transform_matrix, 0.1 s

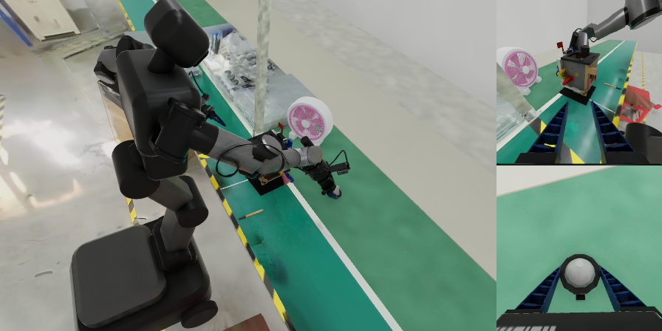R 593 -279 16, 56 -19 -81, -33 -94 -1, 72. L 232 115 198, 55 -79 -28, -82 -58 1, 41. Camera -130 -892 1081, 31 62 -73, 90 -43 1
right matrix: 0.763 -0.330 0.556 0.593 -0.270 -0.944 -0.190 -0.279 0.587 -0.005 -0.809 0.016; gripper: 0.072
left matrix: 0.170 -0.817 0.551 0.232 -0.218 -0.577 -0.787 0.115 0.961 0.014 -0.276 0.198; gripper: 0.041

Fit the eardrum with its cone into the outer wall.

right matrix: 0.761 -0.336 0.555 0.593 -0.275 -0.942 -0.193 -0.281 0.587 -0.005 -0.809 0.017; gripper: 0.030
left matrix: 0.169 -0.817 0.552 0.232 -0.217 -0.577 -0.787 0.115 0.961 0.014 -0.275 0.198; gripper: 0.043
